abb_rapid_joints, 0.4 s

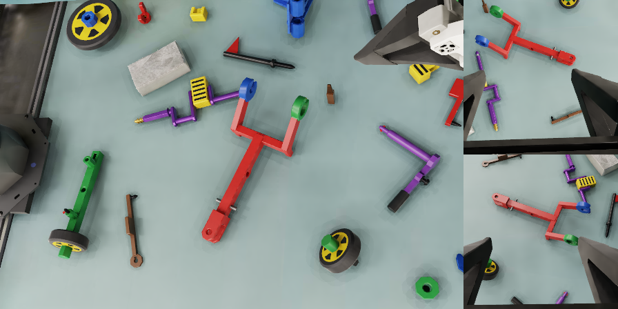R joints 0 -46 23 1 63 -2, -1 -206 388, 0 77 -64, 100 0 0, 67. L joints 3 -47 23 -5 62 4, -3 207 390, -1 -77 -64, -100 1 -1, 67. Camera -244 -205 707, 34 29 -89, 10 -96 -27
T_ROB_R: MoveAbsJ [0.2,-45.9,22.6,1.0,62.9,-1.6], vmax, fine, tool0;
T_ROB_R: g_MoveTo 67.4;
T_ROB_L: MoveAbsJ [2.8,-46.9,23.4,-4.9,62.1,3.9], vmax, fine, tool0;
T_ROB_L: g_MoveTo 67.4;

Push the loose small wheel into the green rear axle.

T_ROB_R: MoveAbsJ [-2.8,-41.7,27.9,-1.1,52.7,-1.5], vmax, fine, tool0;
T_ROB_R: g_MoveTo 66.0;
T_ROB_L: MoveAbsJ [2.6,-46.8,22.9,-4.3,62.2,3.2], vmax, fine, tool0;
